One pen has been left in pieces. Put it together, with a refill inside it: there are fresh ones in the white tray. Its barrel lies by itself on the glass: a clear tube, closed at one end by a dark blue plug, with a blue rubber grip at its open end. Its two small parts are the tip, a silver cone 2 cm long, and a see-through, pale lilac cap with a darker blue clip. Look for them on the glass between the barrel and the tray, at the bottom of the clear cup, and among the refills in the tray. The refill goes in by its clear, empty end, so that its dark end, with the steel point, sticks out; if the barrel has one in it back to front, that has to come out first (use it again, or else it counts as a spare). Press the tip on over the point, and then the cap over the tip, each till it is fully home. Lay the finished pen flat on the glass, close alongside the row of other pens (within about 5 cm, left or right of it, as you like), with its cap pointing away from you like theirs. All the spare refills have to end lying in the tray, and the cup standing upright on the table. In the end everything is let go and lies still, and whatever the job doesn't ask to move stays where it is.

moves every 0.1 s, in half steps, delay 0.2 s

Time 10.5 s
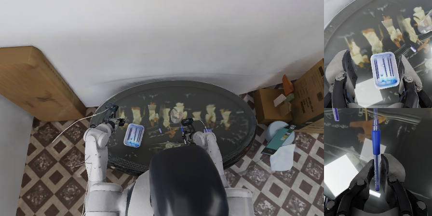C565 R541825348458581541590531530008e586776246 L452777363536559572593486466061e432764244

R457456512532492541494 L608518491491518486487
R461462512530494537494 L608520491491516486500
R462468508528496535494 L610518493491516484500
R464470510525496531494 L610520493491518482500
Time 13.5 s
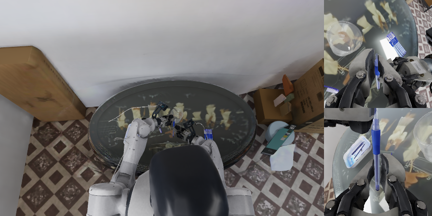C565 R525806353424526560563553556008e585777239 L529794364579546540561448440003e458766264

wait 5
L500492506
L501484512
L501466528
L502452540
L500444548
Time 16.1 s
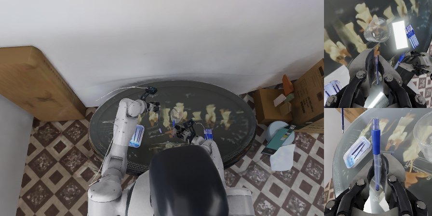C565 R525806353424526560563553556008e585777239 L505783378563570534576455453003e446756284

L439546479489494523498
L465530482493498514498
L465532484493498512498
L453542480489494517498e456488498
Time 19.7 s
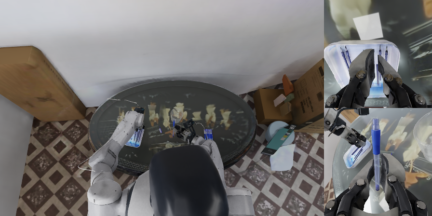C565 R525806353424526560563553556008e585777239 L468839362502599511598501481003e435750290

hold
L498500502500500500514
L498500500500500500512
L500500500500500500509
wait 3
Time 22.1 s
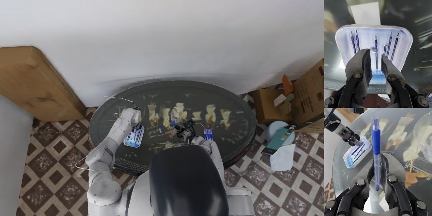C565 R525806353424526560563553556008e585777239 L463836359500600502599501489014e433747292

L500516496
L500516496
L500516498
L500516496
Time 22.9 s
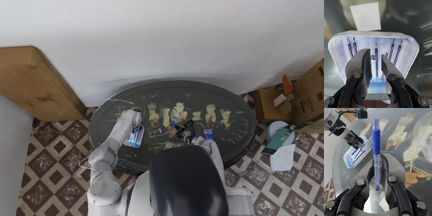C565 R525806353424526560563553556008e585777239 L463842359500600501599500489014e435748292

L496502500
hold
hold
hold
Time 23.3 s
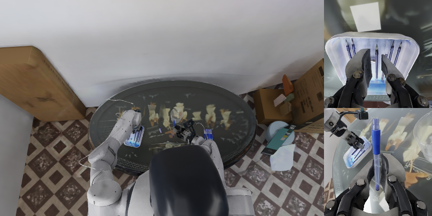C565 R525806353424526560563553556008e585777239 L463842359500600501599501488014e435747293

hold
L500500500500502500486
L500500500500502500486
L500498500500500500495
hold
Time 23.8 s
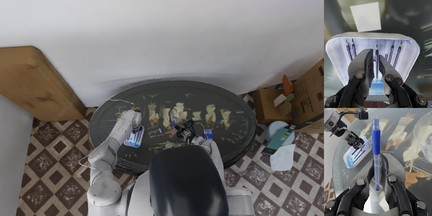C565 R525806353424526560563553556008e585777239 L463842359500600501599501488003e435747293

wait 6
L498488500
L500476500
L502466502504504494498
L504460502507506486498
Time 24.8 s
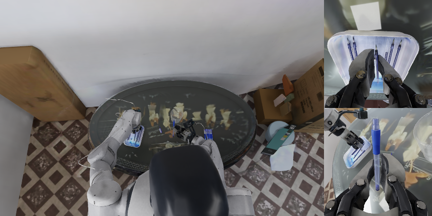C565 R525806353424526560563553556008e585777239 L462840358499600501599501488003e433746292

L500460500509506484498
L500460500509506484498
L502476500506504492498
L500494502
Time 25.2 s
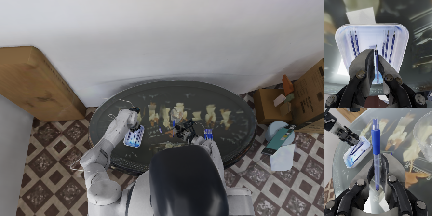C565 R525806353424526560563553556008e585777239 L463832359510599506598491484003e426746289

hold
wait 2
L514478503502502494498
L524454509506504490498
L541436520511508481498
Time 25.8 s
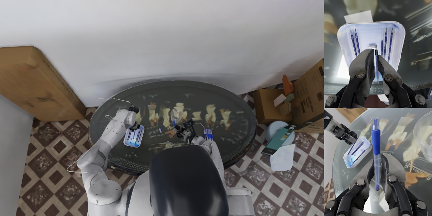C565 R525806353424526560563553556008e585777239 L463830359511599507598490483003e423745288

L557432525513508477498
L568430531517508475498
L574426535519510473498
L576426533519510471498
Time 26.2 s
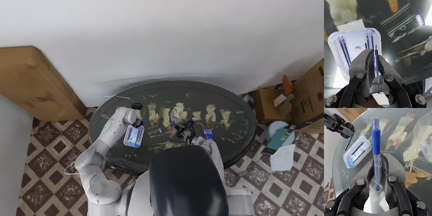C565 R525806353424526560563553556008e585777239 L475816364527595515594477476003e422745287

L580426532519510471498
L580426534519510473498e513498511
L580426534519510473498
L578426534521508475498
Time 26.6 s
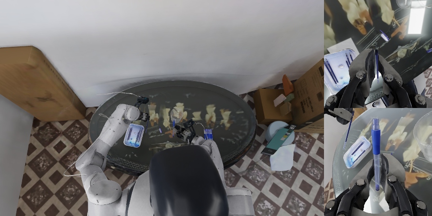C565 R525806353424526560563553556008e585777239 L489804370545586523587464466003e423745288

L580428532521508475498
L581426530521508473498
L582426532521508473498
L579432530521506475498
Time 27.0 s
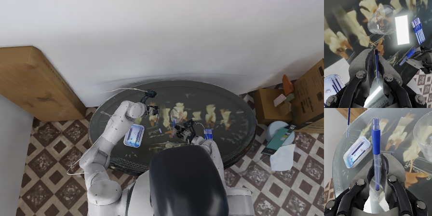C565 R525806353424526560563553556008e585777239 L506789377562572532577454455003e427745290

L581432528521506475498
L563452517515504481498
L540472508509502488498
L528484505506502492498
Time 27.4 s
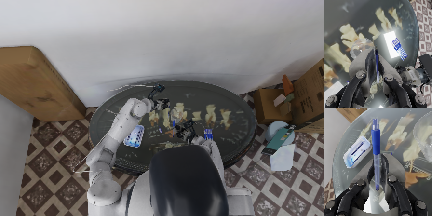C565 R525806353424526560563553556008e585777239 L524774383576553538565449443003e434746293

L524488503506502494498
L514492501e514508497
L506502496e508510492
L504508492502500496498
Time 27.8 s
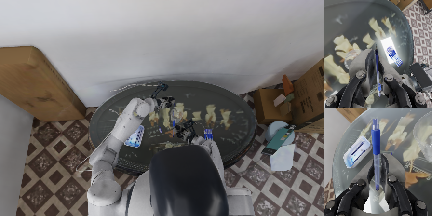C565 R525806353424526560563553556008e585777239 L529772384578548540562449440003e437747293

L506508490
L504508490
L502508490
L500510490
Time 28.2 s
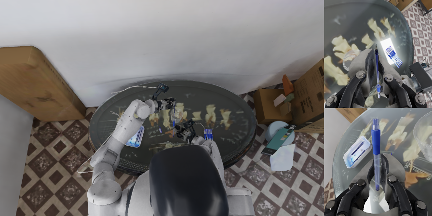C565 R525806353424526560563553556008e585777239 L530773382579547540561448440003e437749291

L498508494
hold
hold
hold
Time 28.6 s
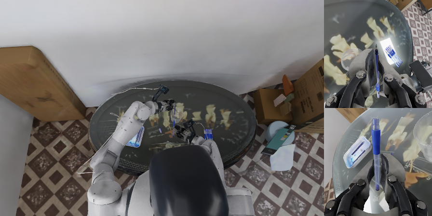C565 R525806353424526560563553556008e585777239 L530774381579546540561448440003e437750290

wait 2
L500506500
L502510498
L502512494
L502512490
L500512490
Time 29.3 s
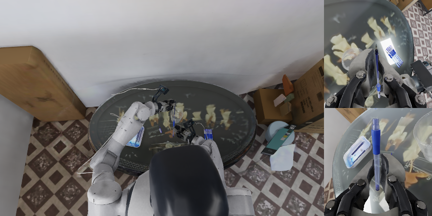C565 R525806353424526560563553556008e585777239 L530776380579547540561448440003e437750290

L500506494
L500506494
L502508492
L500508494
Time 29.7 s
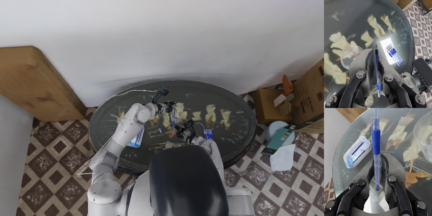C565 R525806353424526560563553556008e585777239 L530778379579547540561448440003e436751289

L500502496
hold
hold
hold
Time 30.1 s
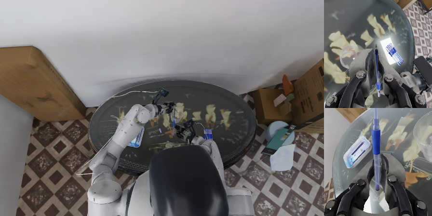C565 R525806353424526560563553556008e585777239 L530779378579547540561448440003e436752288

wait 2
L500502500
L500504498
L500506494
L500510492
L502512490
L502510492
L500510492
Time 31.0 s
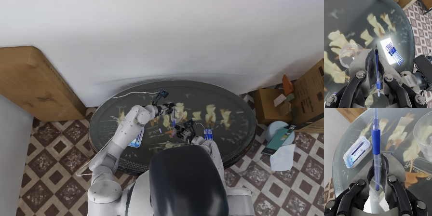C565 R525806353425526560563553556008e585777239 L529780377579546540561448440003e436752287

L500510490
L500512490
L502512490
L500512490
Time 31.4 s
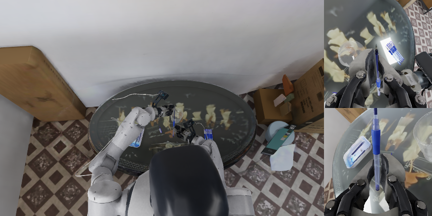C565 R525806353425526560563553556008e585777239 L529782375579546540561448440003e435753285

L499512488
L500512490
L502512490
L502508494
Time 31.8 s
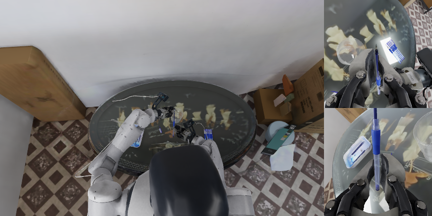C565 R525806353425526560563553556008e585777239 L529784373579546540561448440003e435754284

L500508492
L500510492
L500512490
L502512490
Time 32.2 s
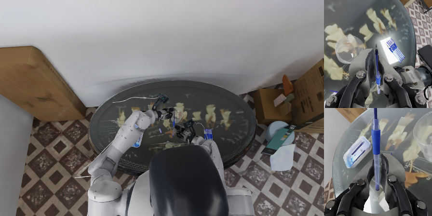C565 R525806353425526560563553556008e585777239 L529786372579546540561448440003e434754282

L502512490
L500512490
L500512490
L500512490
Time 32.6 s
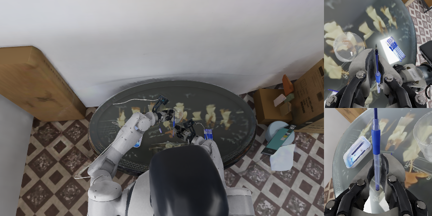C565 R525806353425526560563553556008e585777239 L529788370579546540561448440003e434755281

L500508492
L500508492
L502510492
L502512490
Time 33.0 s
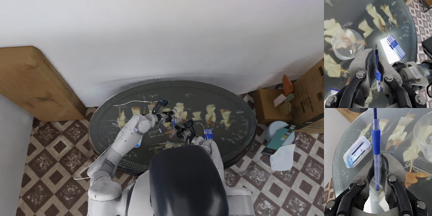C565 R525806353425526560563553556008e585777239 L529790368579546540561448440003e433756280

L500512490
L500512490
L500510492
L500508494
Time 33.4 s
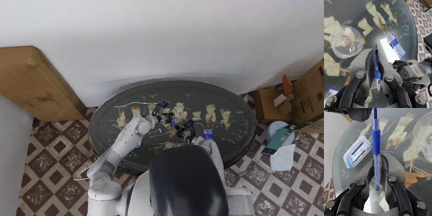C565 R525806353425526560563553556008e585777239 L529792367579546540561448440003e433756278

L500508494
L500506496
hold
hold
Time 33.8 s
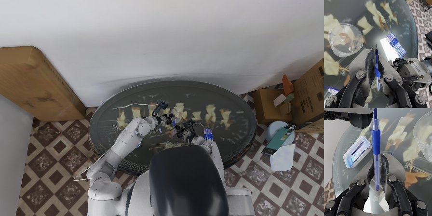C565 R525806353425526560563553556008e585777239 L529793366579546540561448440003e433757277

hold
L500500500502500500514
L500500500502500498513
L500500498500500498509
hold
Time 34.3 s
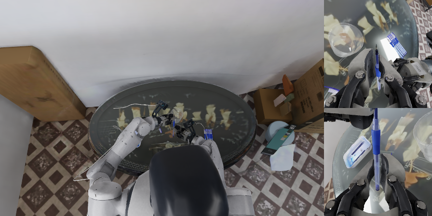C565 R525806353425526560563553556008e585777239 L529793365579546540560448439013e433757277

hold
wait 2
L480490491500502504500
L459480482502504508500
L443490485509512518500
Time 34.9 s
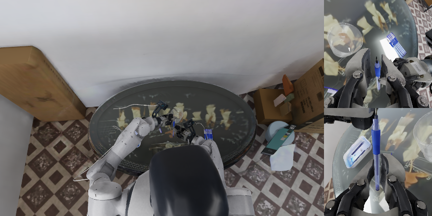C565 R525806353425526560563553556008e585777239 L528793365579546540560448439014e431757277

L437508485513518527500
L425524489518524535500
L423534488518530537500
L418544492516534539500
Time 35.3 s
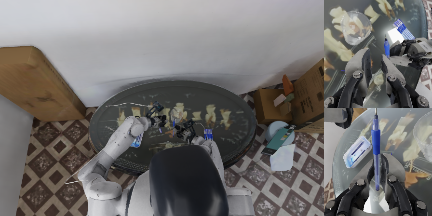C565 R525806353425526560563553556008e585777239 L516794361575555535561462430014e423753276

L416550494514536541500
L414552496514538539500
L416554496512540537500
L416556496510542536500e493478520
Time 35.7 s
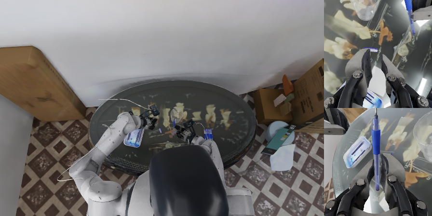C565 R525806353425526560563553556008e585777239 L497804359563574523544490410014e415745280

L418554496508544534500
L418556498505544532500
L418558498503546530500
L426560495501546526500e497432562
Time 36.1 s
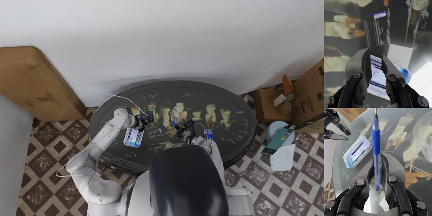C565 R525806353425526560563553556008e585777239 L479816358548587510512504401014e414739286

L422562496499546528500
L424562498499542528500
L442558497497538522500
L472554497497526514500
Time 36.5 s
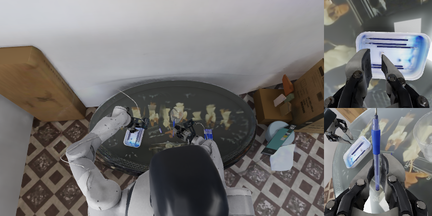C565 R525806353425526560563553556008e585777239 L466827357535593498482505402014e415731295

L486550501496516510500e552496534
L496528500498508504500e533494522
L492508502
L496500504
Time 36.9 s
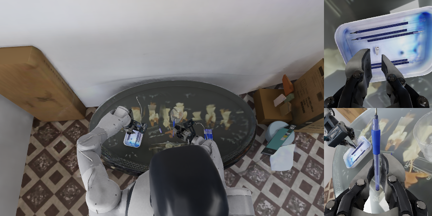C565 R525806353425526560563553556008e585777239 L461838356526596490464500407014e423729302

hold
hold
hold
hold
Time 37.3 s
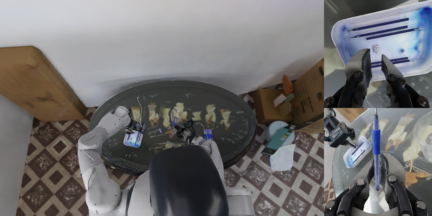C565 R525806353425526560563553556008e585777239 L460838356526596490465500406014e425728303

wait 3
L500510500
L498520498
L496522496500502502500
L496514496
L500512498e514494509
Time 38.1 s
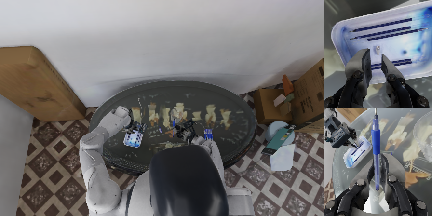C565 R525806353425526560563553556008e585777239 L460840357525596491464501407014e426729303

L500514498e517494511
L492516498
L494512498
L498510498
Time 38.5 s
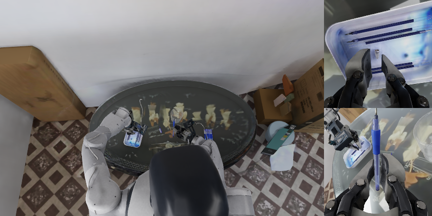C565 R525806353425526560563553556008e585777239 L460843357525596491463501407014e429729304

L500510498
L500508498
L500504498
hold
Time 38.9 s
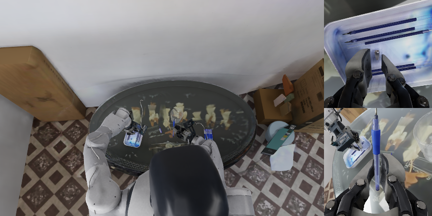C565 R525806353425526560563553556008e585777239 L460844357525596491463501407014e430730305

hold
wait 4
L500502498498500500486
L500502498498500500486
L498500498500500500495
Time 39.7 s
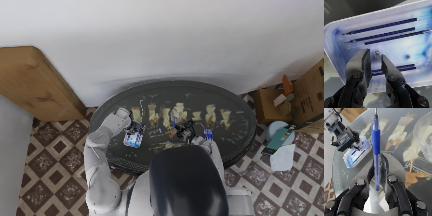C565 R525806353425526560563553556008e585777239 L460844357525596491463501407010e431730305

L498500498500500500495
L498500498500500500495
hold
hold
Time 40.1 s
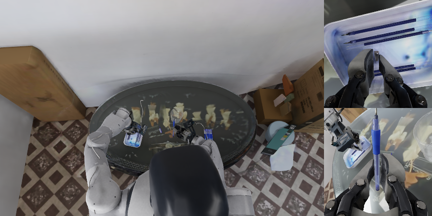C565 R525806353425526560563553556008e585777239 L460844357525596490463500407006e431730305

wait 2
L496488500
L496476502
L498462506504506496495
L498454508508514492495
L496454506510516492495
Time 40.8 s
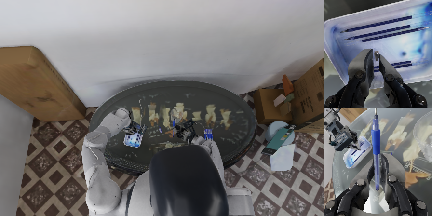C565 R525806353425526560563553556008e585777239 L460842356525596490463500407006e428728304

L496458504510514492495
L500474502504508494495e486470507
L500490502e500482510
hold
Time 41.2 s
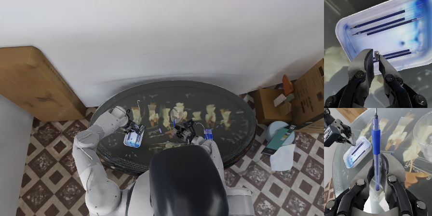C565 R525806353425526560563553556008e585777239 L459833357531595493455508411006e421722304

hold
L502498504
L502498504
hold
hold
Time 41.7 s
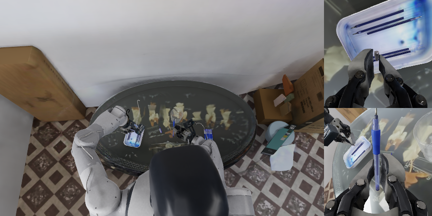C565 R525806353425526560563553556008e585777239 L459833357530595493454508412006e420720304

hold
L512478503506510496495
L522458507512518491495
L543448512517526487495
L557448513523534483495
L573444515529542481495
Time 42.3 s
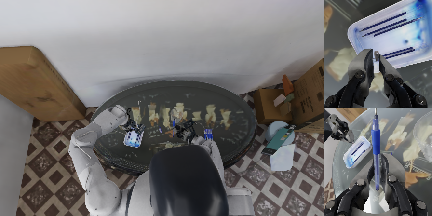C565 R525806353425526560563553556008e585777239 L464827359534594497444518419006e418716304

L575442517533544480495
L581442516533544480495
L579444516535542482495
L581444518539542484495
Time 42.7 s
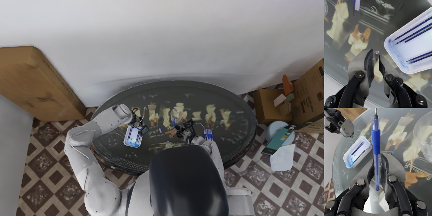C565 R525806353425526560563553556008e585777239 L480815363548588505427544448006e416711305

L581444518539540484495
L583446518541538486495
L585446518543538488495
L587444516543538488495
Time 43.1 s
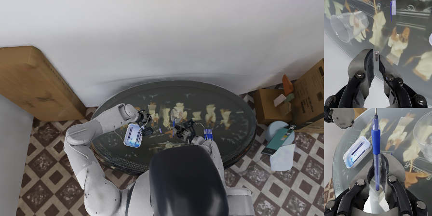C565 R525806353425526560563553556008e585777239 L495804367559580513422560482006e417708306

L585446516545536488495
L585450514548532490495
L585452510548530492495
L580462502542528494495e525510511
